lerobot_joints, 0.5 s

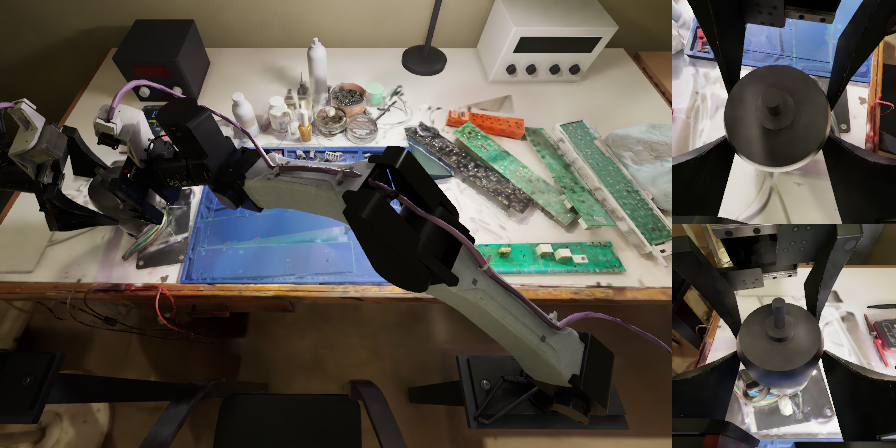R joints 60 154 128 15 -30 -5, 289 232 100, -1 99 -16, 100 1 0, 87. L joints -7 86 46 -22 55 58, 285 272 81, 17 -85 -50, -98 -19 -1, 87. Camera -19 -122 524, 49 1 -87, 1 -100 0
{"right_j1.pos": 59.7, "right_j2.pos": 154.1, "right_j3.pos": 128.5, "right_j4.pos": 15.5, "right_j5.pos": -30.4, "right_j6.pos": -5.5, "right_grip.pos": 100, "left_j1.pos": -6.6, "left_j2.pos": 86.5, "left_j3.pos": 45.6, "left_j4.pos": -21.7, "left_j5.pos": 55.4, "left_j6.pos": 58.3, "left_grip.pos": 100}

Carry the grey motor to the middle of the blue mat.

{"right_j1.pos": 59.0, "right_j2.pos": 149.7, "right_j3.pos": 115.2, "right_j4.pos": 21.6, "right_j5.pos": -30.0, "right_j6.pos": -5.7, "right_grip.pos": 100, "left_j1.pos": -6.7, "left_j2.pos": 86.5, "left_j3.pos": 45.6, "left_j4.pos": -21.7, "left_j5.pos": 55.4, "left_j6.pos": 58.3, "left_grip.pos": 53}
